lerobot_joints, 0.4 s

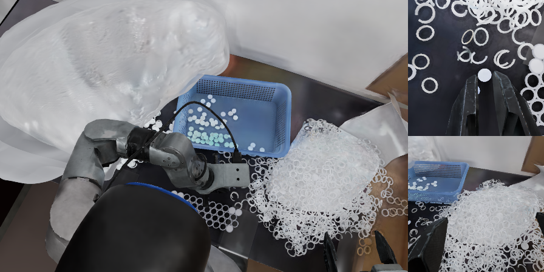R joints 18 -15 -71 -40 21 45 82, 163 -284 180, 89 35 -28, 36 -93 -1, 82. L joints -63 32 -68 -20 -93 63 35, 201 -44 27, 17 -46 -87, -93 -36 1, 11. Camera 62 -41 753, 31 11 -94, 35 -94 0
{"right_j1.pos": 18.2, "right_j2.pos": -14.9, "right_j3.pos": -71.2, "right_j4.pos": -39.6, "right_j5.pos": 20.5, "right_j6.pos": 45.3, "right_j7.pos": 81.9, "right_grip.pos": 100, "left_j1.pos": -63.1, "left_j2.pos": 32.2, "left_j3.pos": -67.6, "left_j4.pos": -20.0, "left_j5.pos": -92.6, "left_j6.pos": 63.3, "left_j7.pos": 35.1, "left_grip.pos": 13}

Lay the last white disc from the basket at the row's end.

{"right_j1.pos": 18.2, "right_j2.pos": -14.9, "right_j3.pos": -71.2, "right_j4.pos": -39.6, "right_j5.pos": 20.5, "right_j6.pos": 45.3, "right_j7.pos": 81.9, "right_grip.pos": 100, "left_j1.pos": -61.6, "left_j2.pos": 31.8, "left_j3.pos": -69.0, "left_j4.pos": -18.9, "left_j5.pos": -87.3, "left_j6.pos": 61.4, "left_j7.pos": 31.8, "left_grip.pos": 0}
